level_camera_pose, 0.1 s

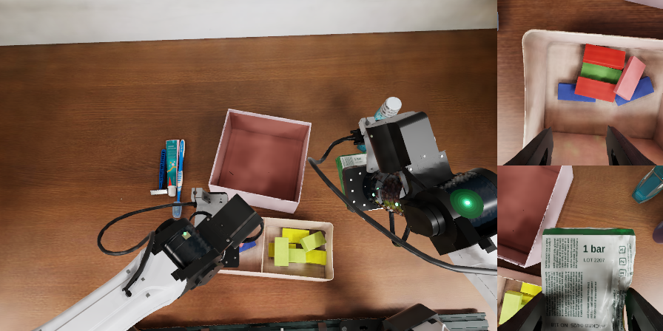R 186 568 201, -7 91 42, 99 -1 17, 49. L -72 696 115, 0 97 24, 100 0 1, 36. Camera 794, -1 93 37, 100 1 0
R546642300493591542599499517049 L482674279500597524600500501036

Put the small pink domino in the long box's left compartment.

R541644302491591541597499524036 L473669279494596529599503511036
